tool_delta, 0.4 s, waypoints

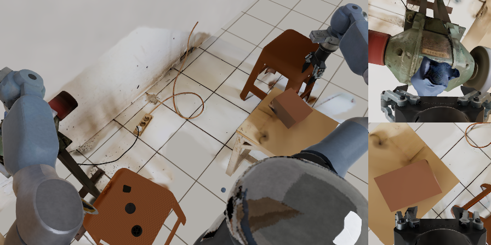R 526 897 801, -10 100 -1, -11 0 99, 70. L -546 748 474, -55 81 20, -35 0 -94, 103. Camera 1594, 0 84 54, 100 0 0

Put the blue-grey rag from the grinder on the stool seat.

R500500500500500500499 L502498525501501499496
